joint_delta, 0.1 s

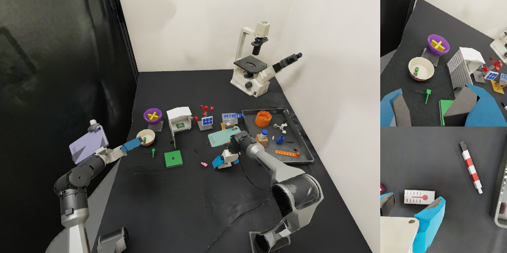R joints 20 94 -65 -5 47 146, 353 -176 25, 24 6 -97, 22 -98 -1, 95. L joints 22 55 -61 -37 53 145, 331 259 268, 87 -16 -47, 9 -88 46, 126. Camera -112 -6 858, 66 1 -75, 1 -100 -1

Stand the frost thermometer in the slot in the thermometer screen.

R500508512495478509501 L500500500500500500501
